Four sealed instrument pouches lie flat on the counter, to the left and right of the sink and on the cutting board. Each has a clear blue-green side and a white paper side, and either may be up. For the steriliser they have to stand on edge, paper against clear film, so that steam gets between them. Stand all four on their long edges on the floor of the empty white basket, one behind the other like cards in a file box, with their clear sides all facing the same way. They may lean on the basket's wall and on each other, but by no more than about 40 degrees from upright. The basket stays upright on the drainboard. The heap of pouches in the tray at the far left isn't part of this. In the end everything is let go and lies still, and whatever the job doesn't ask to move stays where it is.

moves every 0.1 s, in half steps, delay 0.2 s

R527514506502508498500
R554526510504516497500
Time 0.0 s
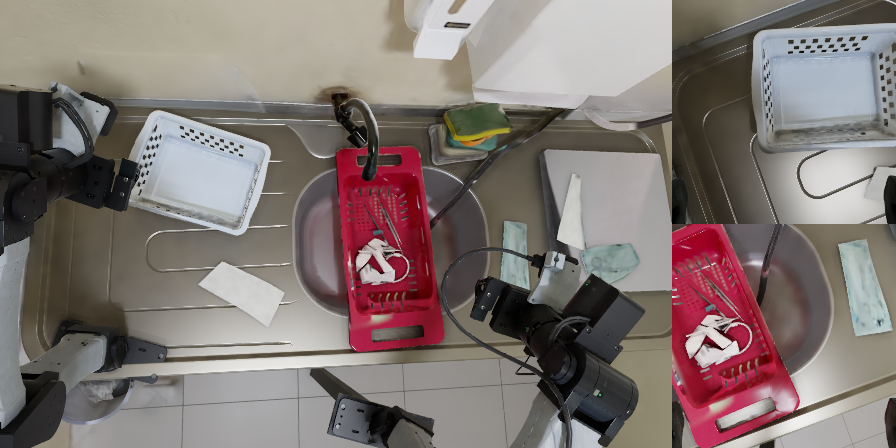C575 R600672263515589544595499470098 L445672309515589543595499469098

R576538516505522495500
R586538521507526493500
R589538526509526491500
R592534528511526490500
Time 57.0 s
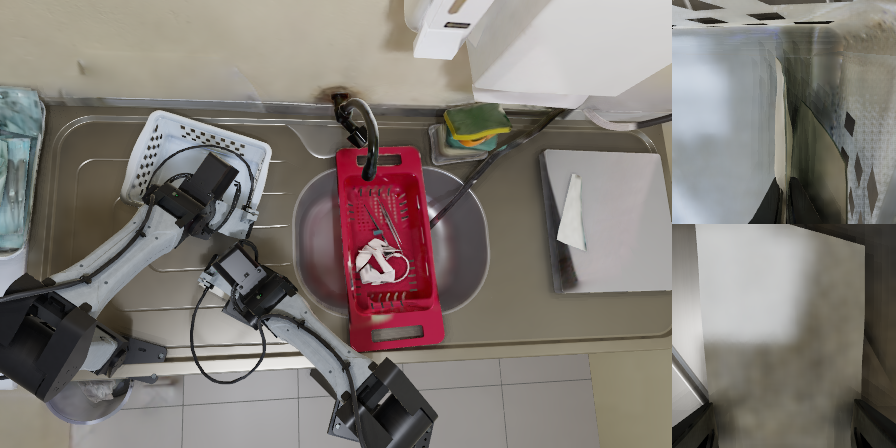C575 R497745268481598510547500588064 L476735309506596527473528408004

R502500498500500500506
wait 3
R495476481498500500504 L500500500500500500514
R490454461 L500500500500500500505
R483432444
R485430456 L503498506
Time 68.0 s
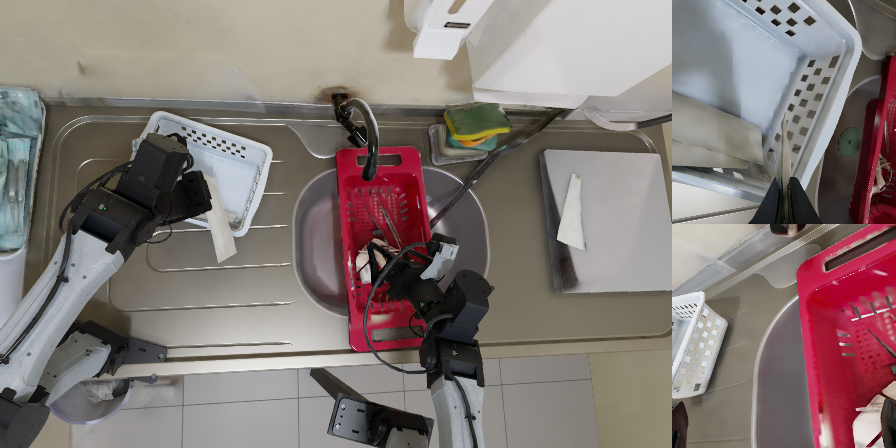C575 R563707286463553577583556502094 L478705307538586534586453521004

R553524488486498498500 L480494513492476499497
R546524487486496498500 L480494513492474499497
R552524486486496498500 L478494514492472499497
R573524488485500496500 L476494516490468500497
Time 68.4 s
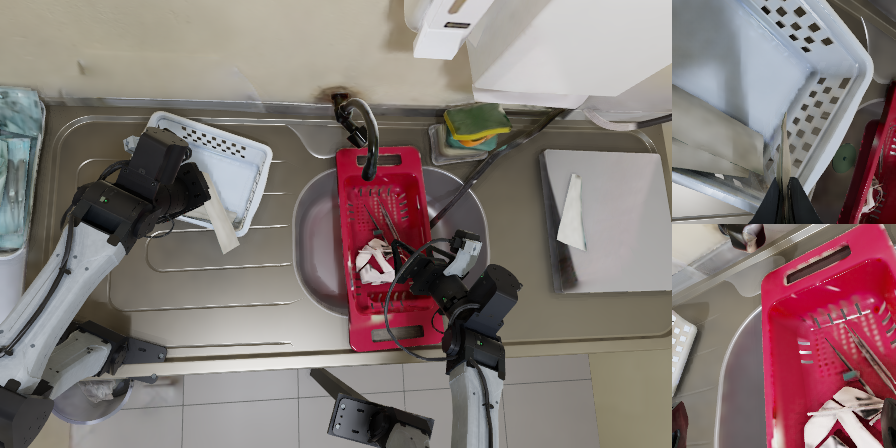C575 R575708288468556576587550499094 L477705310534587535582454534004

R553524488488498500500 L478494512492474499497
R548524486488496500500 L478496514492474499497
R551524488488496502500 L476498512492472499497
R569522491488500500500 L474498516489468498497
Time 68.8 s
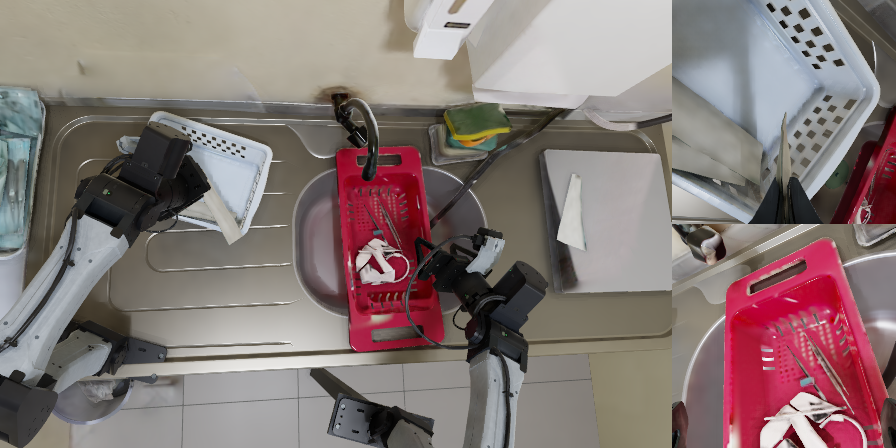C575 R587709289474560576590544497094 L475706312530589535577456546004

R551522488488500502500 L478496512492474499497
R546522487488500502500 L478496512492474499497
R551522488488500502500 L478496512490472500497
R571524491488502502500 L474498514490470500497
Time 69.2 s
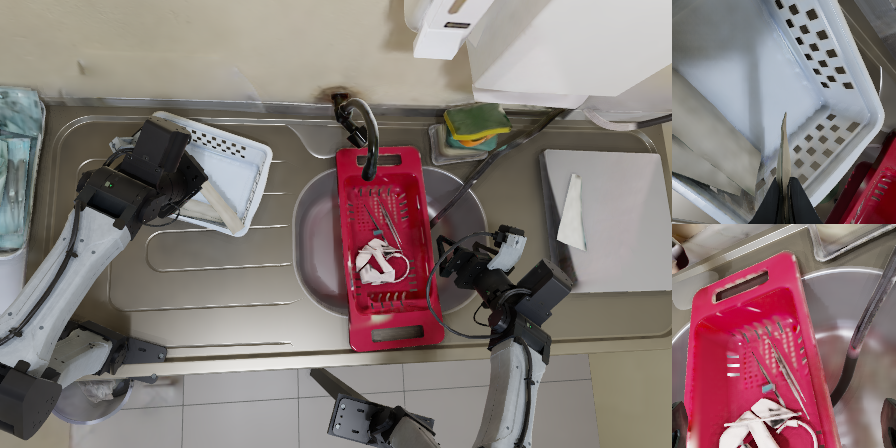C575 R598709290479562575593538495094 L473707314526590536570457558004

R553524488486502504500 L475498510490476500497
R548526486486500504500 L475500508490474500497
R550526486486502504500 L475500510490472500497
R569528489488504502500 L474502512488468500497
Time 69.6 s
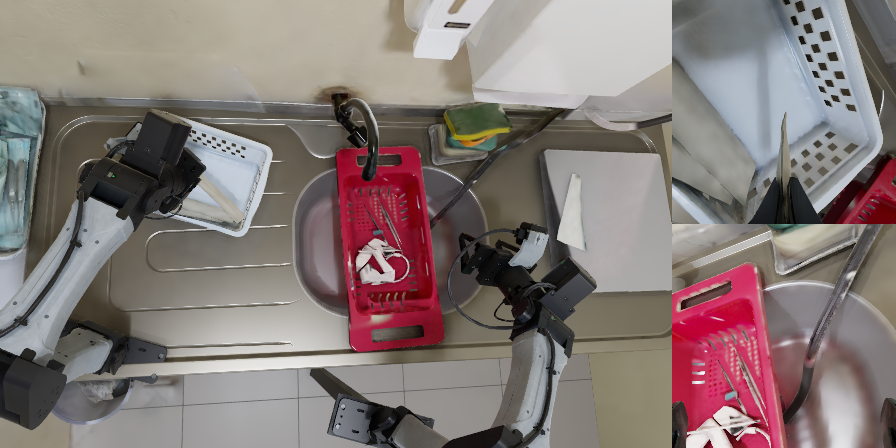C575 R611709291484564575595531493094 L472708317521591535561460569004

R554530485487504506500 L475500508490474500497
R552530486486504504500 L475500508490474500497
R557528487486504504500 L473500508490472500497
R573530488486506502500 L471502511488468500497
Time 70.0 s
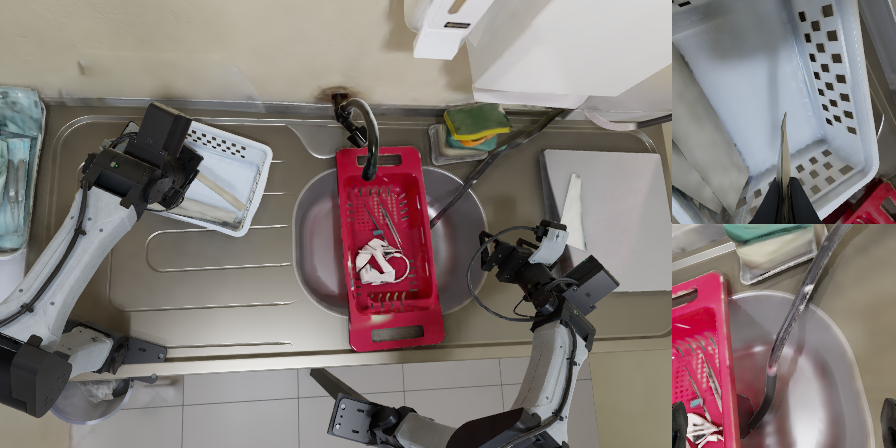C575 R622710293488565575596526492094 L470709319518592534552462577004

R554532485486506504500 L475502506490474502497
R552536484486506504500 L474502504488474502497
R554534483486506504500 L475502506488472502497
R573532488486506502500 L471504509486468500497
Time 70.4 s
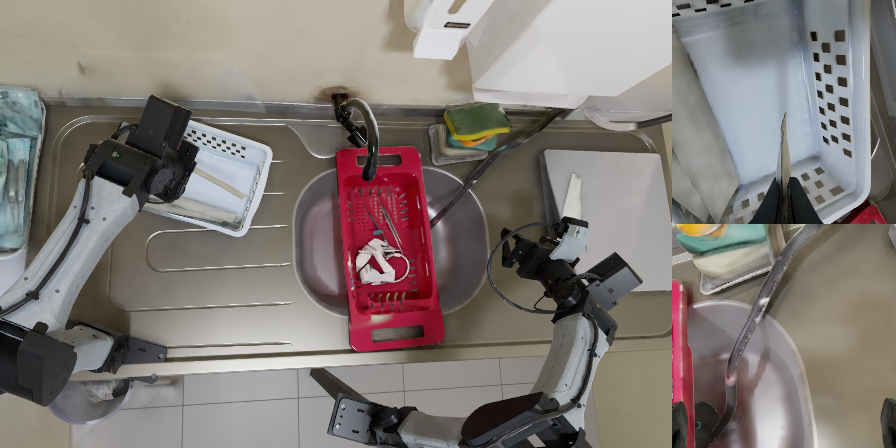C575 R634710294495567574598519490094 L468710321514594532540465585004

R556534483487506506500 L472504504488474500497
R554536483487506506500 L477500498490482502497
R554538483487506508500 L483496493494490501497
R571536489486508504500 L485494492494496503497
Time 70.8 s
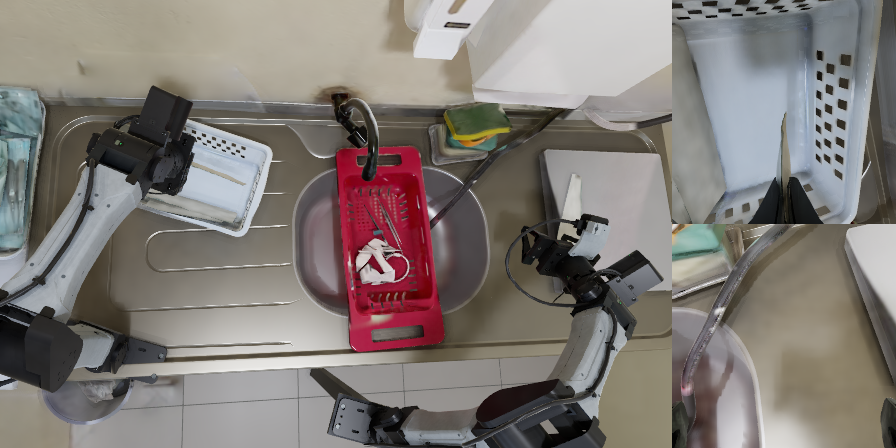C575 R646710295500568573598513487094 L467711323511595530530468590004

R554538483487508508500 L487494492
R552542482487508508500 L487496492
R554542483487506508500 L487496494
R567540487487508506500 L489500496
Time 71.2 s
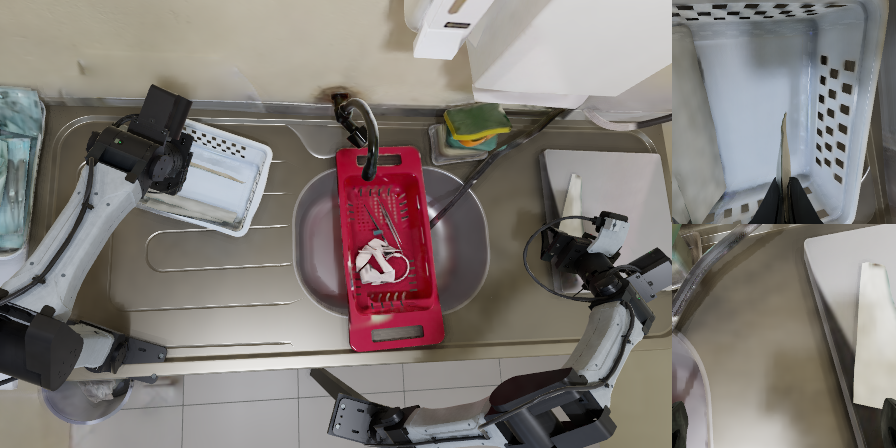C575 R658711297507569572599506485094 L466710323510595529528469591004

R554542481487508508500 L495500497
R541544479487506510500
R531544479488506512500
R530542483488506512500
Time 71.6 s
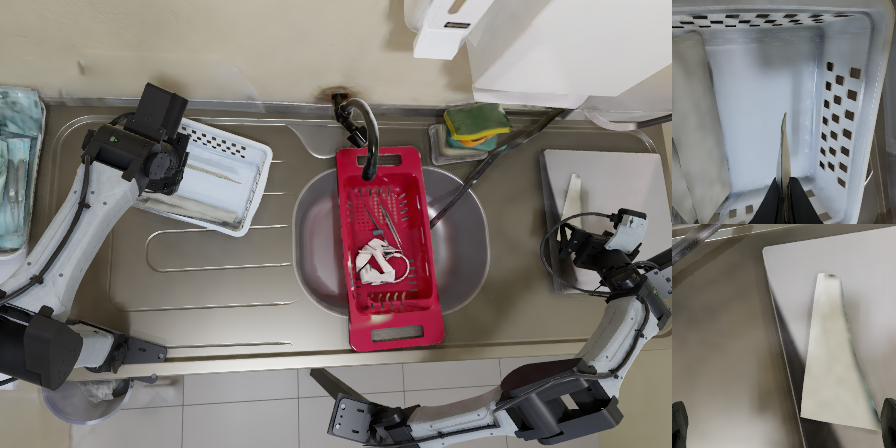C575 R669711298512569572599501483094 L465710322509596528527471592004

R525544480488506514500
R519546479488506516500
R513546478491506518500
R509546478491506518500
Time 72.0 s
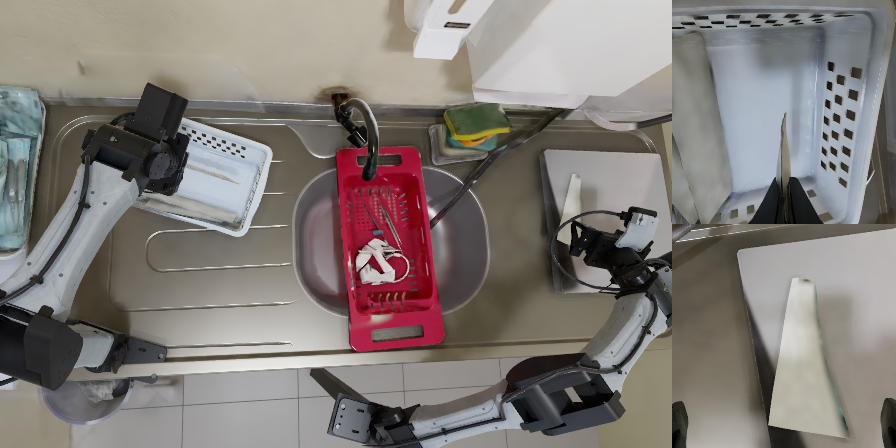C575 R676711299516569571598496482094 L465710322509596528527471592004

R507546479491506518500
R507542481490504516500
R509544480490504516500
R505544479491504518500
